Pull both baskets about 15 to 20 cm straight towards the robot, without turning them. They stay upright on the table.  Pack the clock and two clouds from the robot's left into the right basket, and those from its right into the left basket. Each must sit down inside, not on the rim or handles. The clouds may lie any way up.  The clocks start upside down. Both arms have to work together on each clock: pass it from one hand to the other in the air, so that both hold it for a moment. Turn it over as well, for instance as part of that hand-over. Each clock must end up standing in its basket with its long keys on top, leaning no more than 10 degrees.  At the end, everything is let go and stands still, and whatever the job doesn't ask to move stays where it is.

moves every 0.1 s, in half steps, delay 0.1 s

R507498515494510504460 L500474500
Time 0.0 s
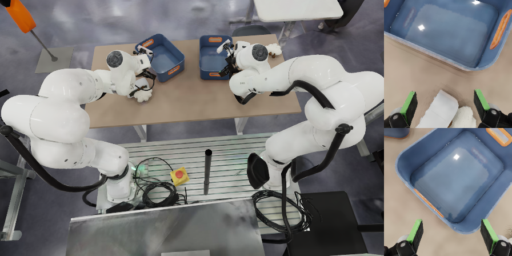C564 R542734454475583550572481567083e602629334 L433739449514585550591509459083e399630319

R514498529486520505460 L500448500
R522494554477536506460 L481444483485516513500
R525494566471548510469 L464462467470532526500
R528492574469552508478 L453492464460540529500
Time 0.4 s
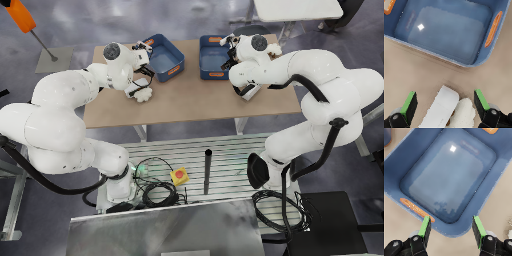C564 R546734461480587545585493552057e601629338 L430731446512589544586512451083e397630315

R528492576469554506487 L456508467458544527500
R527492572474554504500 L459524465458544521500
R525492566478550502500 L460516471461540517500
R518494548484536501500 L470508476471530512500
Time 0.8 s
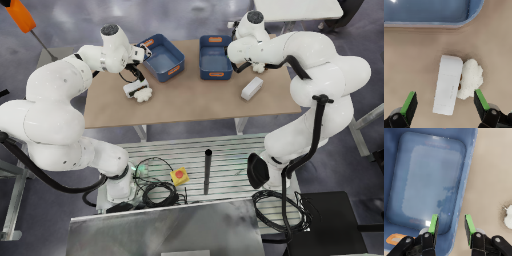C564 R552733476491595531599505515039e597630351 L421734438504599513564507423083e396630319

R513494535488526499500 L481506485479520508500
R505498514494512500500 L492504493492510503500
R502498506 L496502498
hold
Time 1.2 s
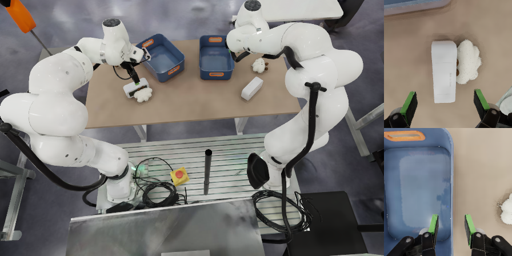C564 R555732482495597525600505499039e596632359 L417735435500600500554500416083e397630324

hold
hold
R500528500 L479504490500502500485
R498558500 L457508479500504500485
R498576502 L446534474500504498488
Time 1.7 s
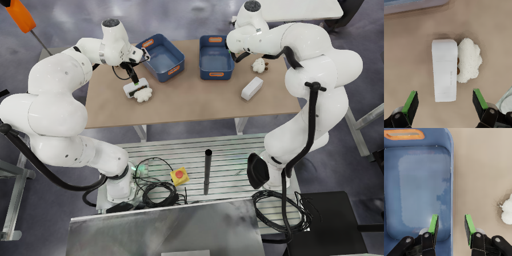C564 R555735481495597525600505499039e595632360 L415735434500600500553500415076e396630323

R498566504 L454554476
R500528502 L477574490
R502506500 L494572500
R500496502502502498460 L504554506
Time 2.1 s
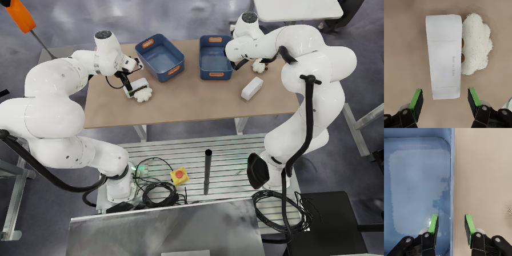C564 R554746482495597525600506499039e594634365 L407746430501600500552500414068e395630322

R500498500500502498460 L502536504
R500500500500500500463 L502512502500502500460
R502500500500500500472 L500502500500502500460
R502500502500500500481 L500500500500500500460
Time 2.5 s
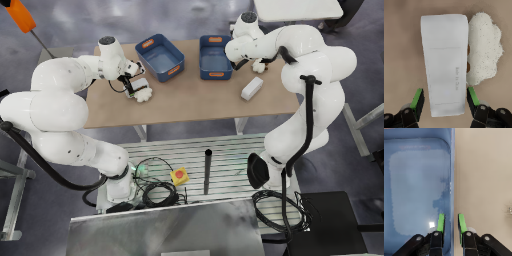C564 R554746482496597526600505499014e594634365 L408752431500600500551500414061e396630326

R498500500500500500490 L500500500500500500460
R499500482 L500476500500500500460
R501500466 L500450500500500500460
R503500434 L500402500500500500460
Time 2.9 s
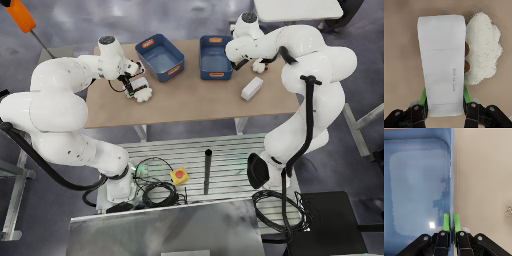C564 R555746480496597526600505499003e595633363 L408750431500600500551500414047e395630324

R506500418 L500376498500498500460
R507500408 L500368498
R505500408 L498374498
R505500410 L498408500
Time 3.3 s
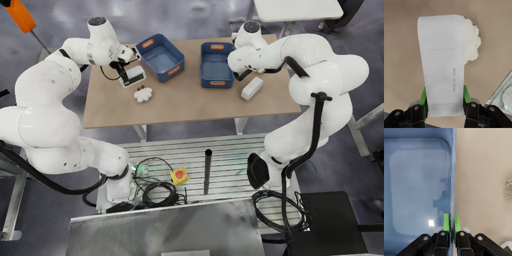C564 R556746464496597525600505499003e597630350 L408726431501600501551500414047e393630315

R505500410 L500434500
R505500410 L500476500
R505500410 L502492500
R503500428
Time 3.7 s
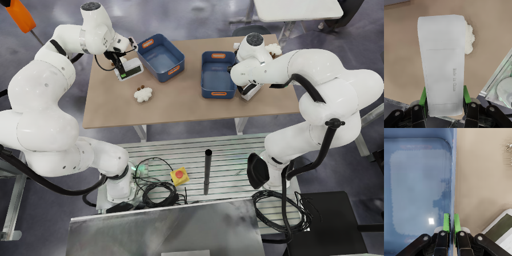C564 R557745446496597526600505499003e600629335 L408714431500600500551500414047e392631312

R504500446
R502500476
R501500492
hold
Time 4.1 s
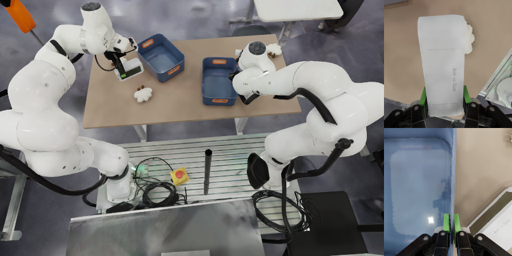C564 R557745437496596526600505499003e603630325 L408714431500600500551500414047e392631312

hold
hold
R498500500500500500526 L522496500499494490490
R498498500500500500526 L544494499500486478490
R500498500500500500525 L576488500499474462490
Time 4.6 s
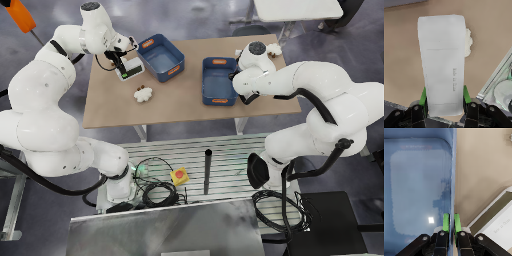C564 R557745437495596526600505499009e603630325 L411714431505600500554497416047e392631312

R500500500500500500516 L594486501498466452490
R502478500500500500507 L608484498494466445490
R500456500 L608486498490466443490
R496412500500498504500 L610484498486466443490
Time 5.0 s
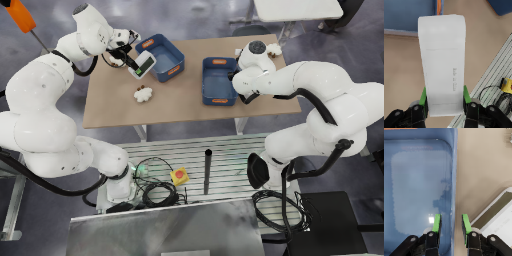C564 R557743437495596526600505498030e604630323 L430710431539592502568472432047e391631312

R490390497497498510500 L610482500484468443490
R464402499491494533540 L612482498480470444490
R442428502486488553540 L610482500478472442490
R431456507485486565540 L608484500474476442490
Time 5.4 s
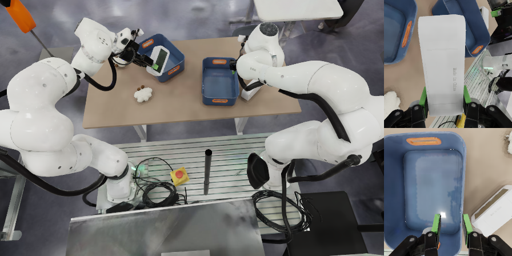C564 R552723437479595523598521501036e610632317 L454706430573568504562436454047e389631313

R431460509487486563540 L608484502474478442490
R427462507489486565534 L608484502472482444490
R429462507489488565525 L608482502470486444490
R431462509489488565517 L602482502470490446490
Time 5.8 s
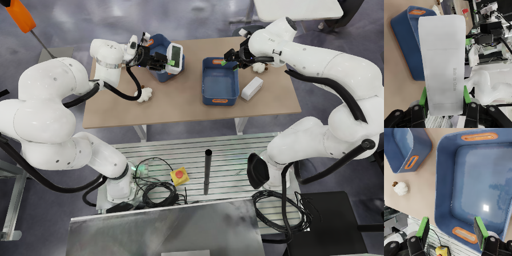C564 R537714439437577510577563505070e618631325 L477702430594534506534408479047e390630321

R429460509489488565508 L596484503470492448490
R429460511491490566500 L570488501477496460490
R433462513493490566500 L546492501486498473490
R435462509493492562500 L516494503495500490490
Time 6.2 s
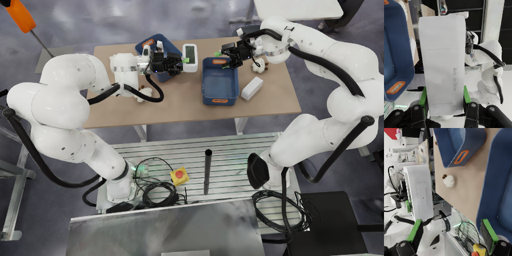C564 R523705440408539500539592504083e618630337 L494699430600503506503400498047e397630331

R439466511494492558500 L504494500
R455476509495494542500
R469484508496496528500
R488490503499500512500
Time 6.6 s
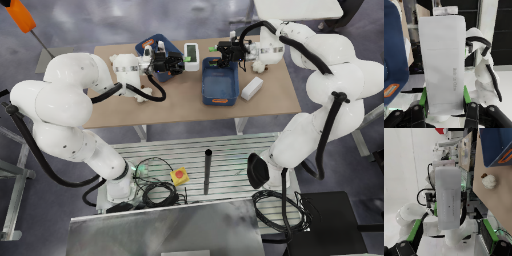C564 R512699441400504494504600500083e608630349 L496698431600500506500400499047e398630333

R498494498
hold
hold
hold
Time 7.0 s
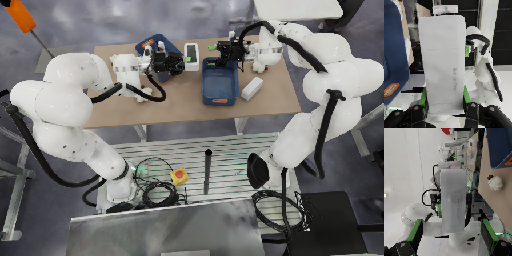C564 R511698442400500494500600501083e607630351 L496698431600500506500400500047e398630333

hold
hold
hold
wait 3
R480502498500500500489
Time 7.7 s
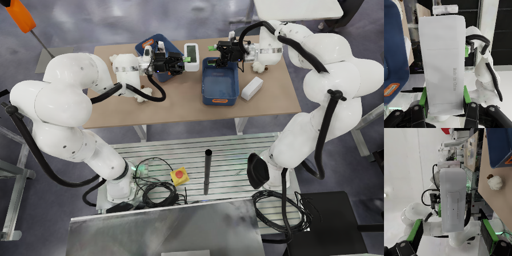C564 R512698441400500494500600500083e607630351 L495698431600500506500400500047e398630333

R460506499500500500489
R436506499500500500491
R428508501
R440502501
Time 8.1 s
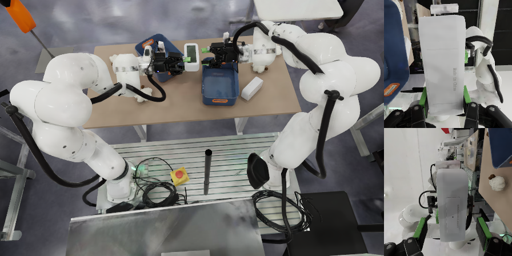C564 R503699440400500494500600500072e604630352 L495698431600500506500400500047e398630333

R456502503
R482500505500500502460
R494502504500500500460
R500500504500500500460
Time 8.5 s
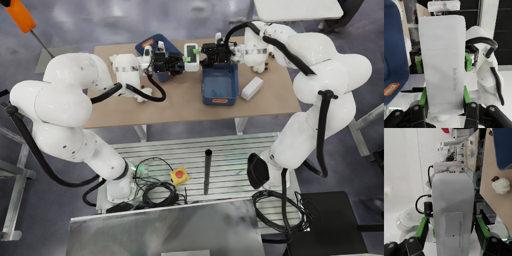C564 R495699440400500493500600500064e600630353 L495698431600500506500400500047e398630333

R498500504500502500460
R498500502500500500460
R498500500500500502460
R498500500500500502460
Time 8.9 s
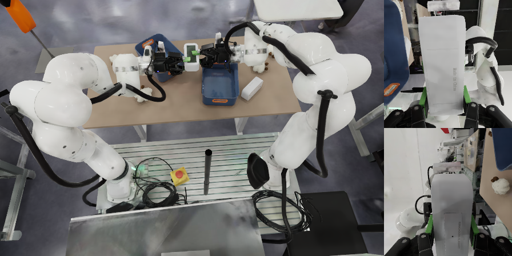C564 R495699440400501494501600500047e599631353 L495698431600500506500400500047e398630333

R498500500500500502460
R498498502
hold
hold
hold
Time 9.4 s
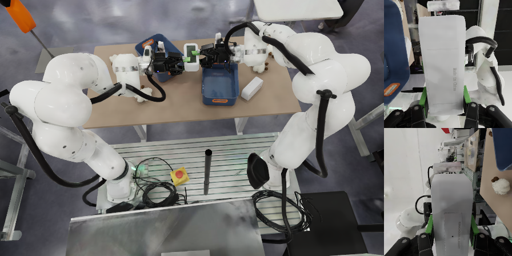C564 R495699440400500494500600500047e599631354 L495699431600500506501400500047e398630333

hold
hold
L502500498500500498537
L500502498500500498537
L500502498500500500537
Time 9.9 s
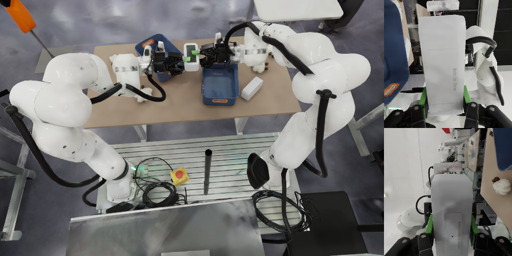C564 R495699441400499494499600500047e599631354 L496698430600499506499400500050e398630333

R504504500 L496506506500498502530
R528504502 L472500502500500502522
R552502502500500496490 L448500498500500500513
R578510500500500476490 L404502493502500504505
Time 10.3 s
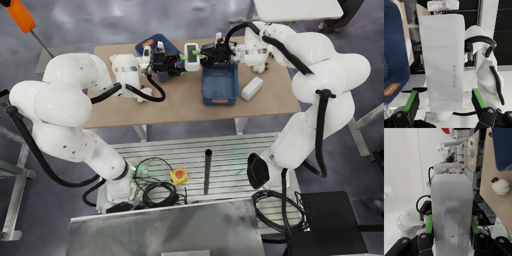C564 R498700441400500494500600500047e600631353 L493699431600500506500400499081e397630332

R589520497499500454490 L379508487505500510500
R576526498501500436490 L379524487520504532500
R565532495499500432490 L397536488530506548500
R556542496499502428490 L426544492534510559500
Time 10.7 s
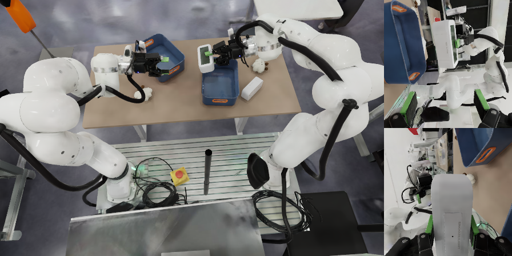C564 R514705442406534494534594500047e612630345 L470702429599515506515402489083e390630324

R560540499499502428490 L440546492534512561500
R566534497501504428490 L442548494532518561500
R568534499501504428490 L440546495530520560500
R566534501503504428490 L438546495528524560500
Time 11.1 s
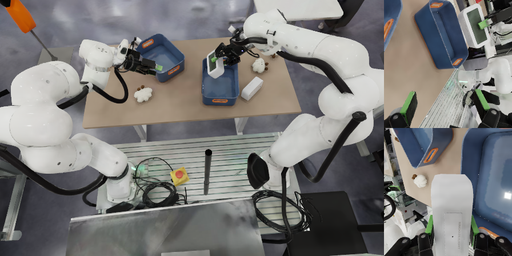C564 R527713441435576496576565499047e613630339 L457712428584554505551423462083e388631315

R566534501501504428490 L438546495526526560500
R564532503503506432490 L438546495522530558500
R560528505503506436490 L436544497520532558500
R546520503504504452490 L434544497516534559500
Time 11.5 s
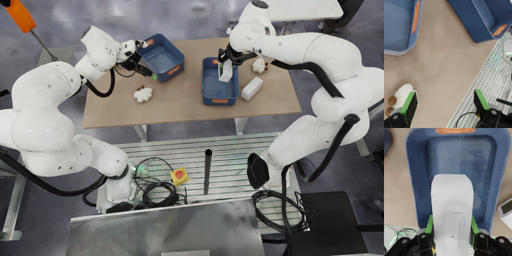C564 R540721441480598498598520497047e608629339 L444722427555584502566459437083e390631313

R532512504503502466490 L436546497514536559500
R514504503503500484490 L440544499508536557500
R508500503 L442540500504534552500
R500496502 L456528501501526540500
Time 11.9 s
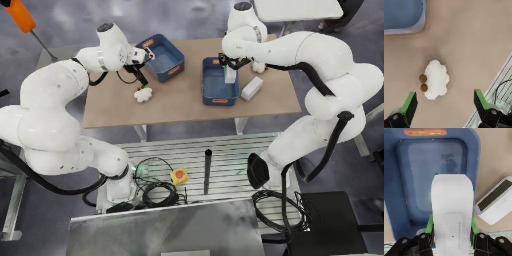C564 R545723441500600500600500496047e604629341 L432731426517599500556491418083e394630314

L468518502500516528500
L484508501499508512500
L494502502
hold
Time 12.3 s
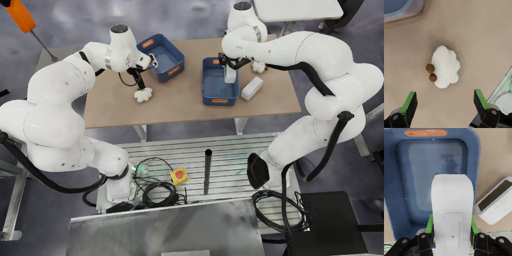C564 R545723441500600500600500496047e604629341 L426734426500600500548500412083e396630317

hold
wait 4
R500524502 L520516505500510500500
R500550502 L539532513500518500500
R500582504 L535572513502512500500
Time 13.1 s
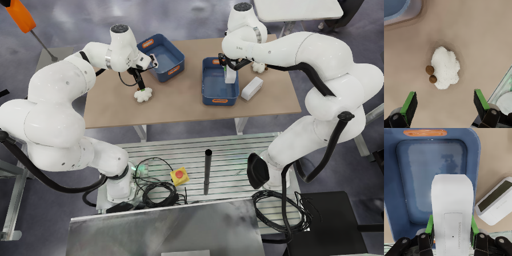C564 R545726441501600500600499496046e603629341 L428736427500600499543499410083e397630318

R500596506 L512598507
R498584504 L494602500
R498568502 L498590502
R498542502 L504560504
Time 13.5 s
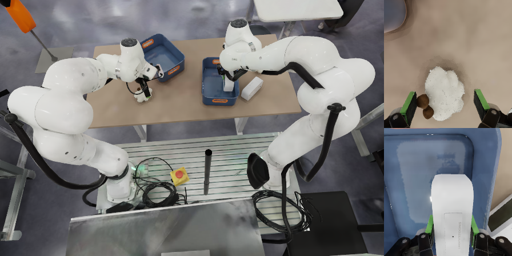C564 R545743442501600500600499496046e600629346 L431754427500600500540500408083e400630328

R498532502 L504542502
R498516502498500502514 L502514500500500500460
R498506502498500502511 L502502498500500500460
R500498502500500502511 L502498500500500500460
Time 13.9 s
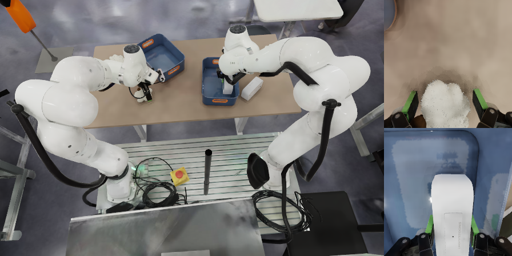C564 R545749442500600500600500496049e598630348 L431762428500600500540500408076e402630333

R500498500500500500505 L502498500500500500460
R502480500 L502474498500500500460
R500460500 L502452498500500500460
R502420500 L502406498500500500460
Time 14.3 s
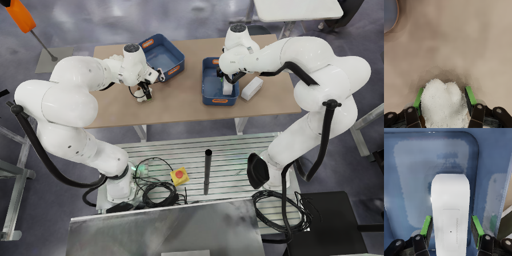C564 R545746442500600500600500496057e599630347 L431759428500600500540500408059e402630331

R504400498 L500382496500500500460
R539414489500522500526 L502364498
R572440479498540500526 L506364498500502500490
R606494472500552498523 L551402512500520500490
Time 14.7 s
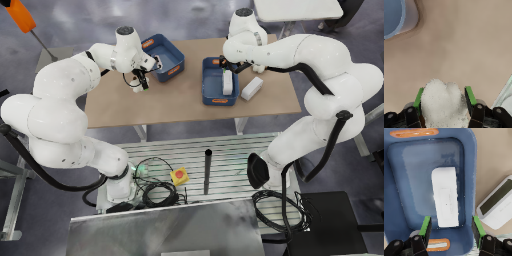C564 R549729441500600500599500485064e605629340 L431734428500600500540500408059e398630321

R611520470500558498514 L593436523498534500490
R607538470500556498506 L628486536498540502490
R598532475502552500500 L629504544498544502490
R570518481502538500500 L629512542500546500490
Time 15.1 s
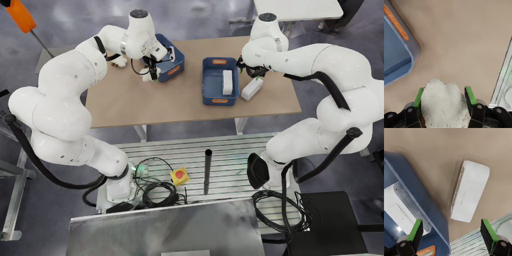C564 R572732435500600499584499446083e611630329 L451723433500600500515500401059e402630327

R547514486502524500500 L629508542500546500490
R516508495500512500500 L629506542500544500490
R506504500 L627508542500544500490
L627508542500546500490
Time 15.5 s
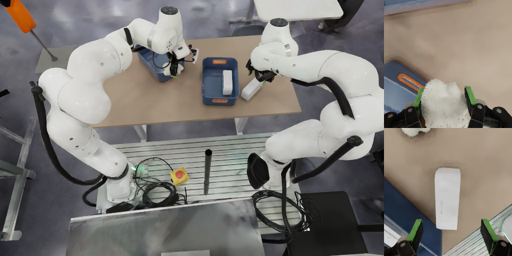C564 R581734432500600500575500434083e613631323 L479726441501600500481500402059e413634343

L627506542500546502490
L629506542500544502490
L631506542500544502490
L623506539500544502490
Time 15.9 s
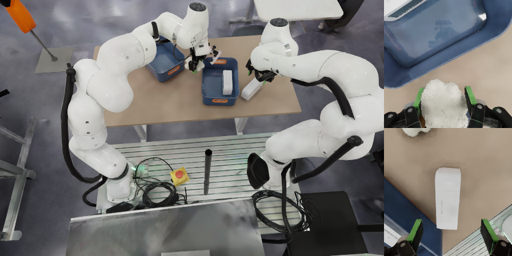C564 R580734432500600500575500434083e613631323 L506728448501600500448500414059e427644359

L617504541500542502490
L586502533500530500490
L560500523500518500490
L523494512502508502490
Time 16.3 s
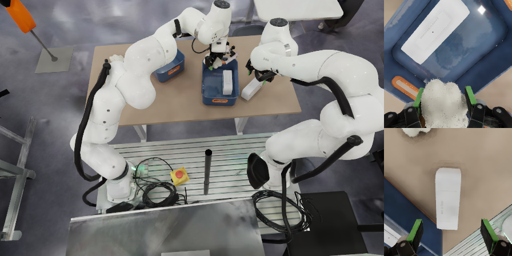C564 R580734432500600500575500434083e613631324 L527730455500600499428500431059e441660371

L506492504
hold
hold
hold
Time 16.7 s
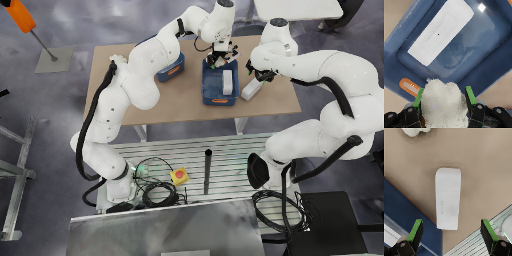C564 R580734432500600500575500434083e613631324 L529730456499600499426499432059e443663373

hold
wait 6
L502526504
L501552508
L503588508
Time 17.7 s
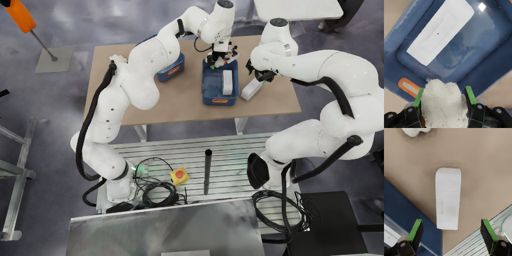C564 R580734432500600500575500434083e613631324 L529732456499600500426499432059e443663373

L502600506
L502590502
L502576500
L502550500
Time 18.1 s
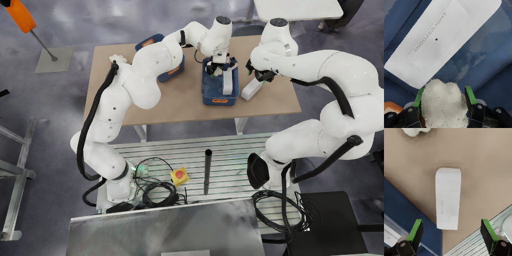C564 R580734432500600500575500434083e613631324 L529751457499600500426499432059e444666375

L500536502
L500514504500502498514
L500502502500502498511
L500498500498500500511
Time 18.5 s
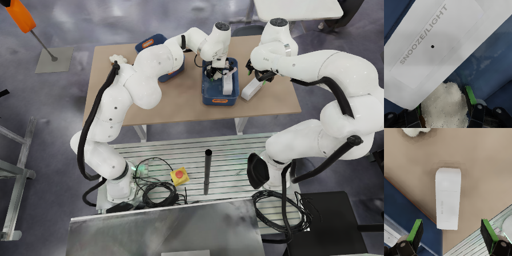C564 R580734432500600500575500434083e613631324 L529758457499600500426500433061e444667375

L500498498498500500506
L502476498
L504456500
L500416498
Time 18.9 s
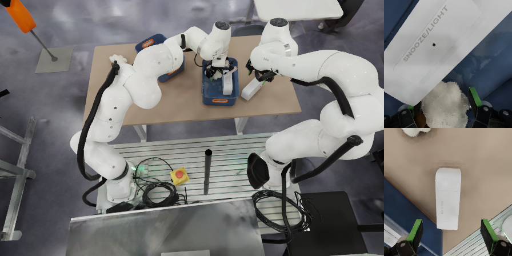C564 R580734432500600500575500434083e613631324 L529755457500600500426500433070e444666375

L498392498
L484378497498500500470
L472380498498500500470
L424428498500502500473
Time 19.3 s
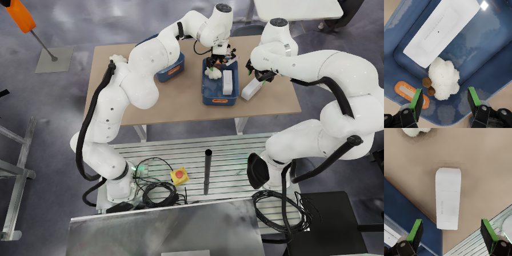C564 R580734432500600500575500434083e613631324 L528733457500600500426500433063e441661372

L386474497500502498482
L362514496500502498491
L368514496500504496500
L376512493
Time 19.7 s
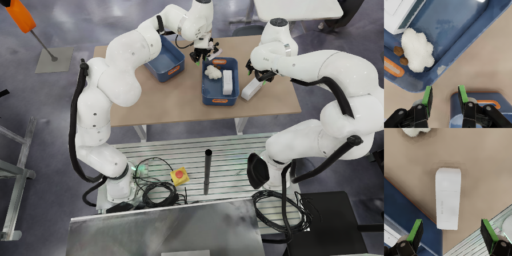C564 R580734432500600500575500434083e613631324 L504726458500600501425501434040e428647365

L376512495502502496500
L370512496
L372512496502504496500
L374512497
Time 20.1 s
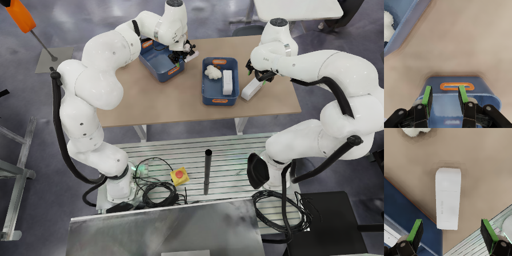C564 R580734432500600500575500434083e613631324 L477729457502600502424502435040e416638355

L374512499
L382512497500504498500
L390510496
L420508496502502496500
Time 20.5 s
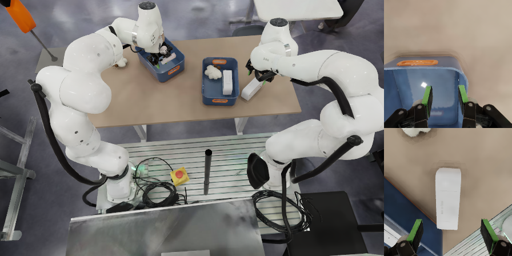C564 R580734432500600500575500434083e613631324 L451731457502600502423503437040e408634347

L446504498
L482500499
hold
L504500500
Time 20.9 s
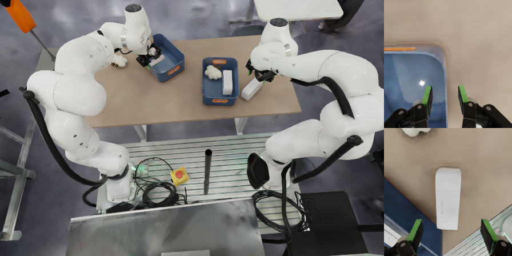C564 R580734432500600500575500434083e613631324 L441732457504600503422505437040e406632343

L502500500
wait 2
R498526502500504500489 L502530502
R494552502500506500489 L502558504
R494578502500504500492 L502576504
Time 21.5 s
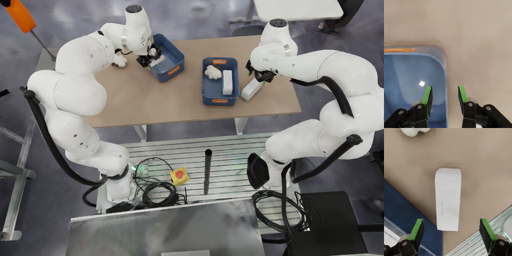C564 R580737432500600499574500433076e613630325 L441735457504600503422505437040e406633344

R496580502 L502566502
R498556500 L500530500
R500538500 L500508500
R500512500502500500460 L500496500500500500460
